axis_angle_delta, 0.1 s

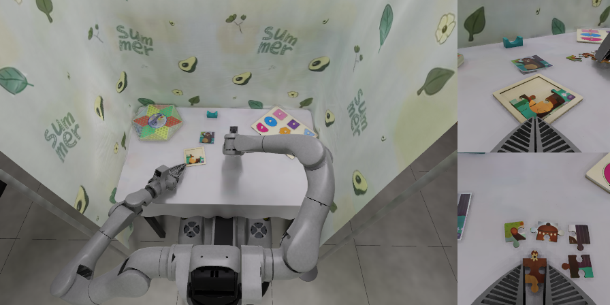R 612 -47 29, 50 -2 -87, -2 -100 1, 23. L 518 203 19, 78 -46 -42, -51 -86 0, 0. Camera -153 -44 1177, 55 2 -84, 2 -100 -1

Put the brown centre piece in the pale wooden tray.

right position: -0.7 5.3 1.3; rotation: 0.15 -0.18 0.97 2.5; gripper: 1.9
left position: 0.0 0.0 0.0
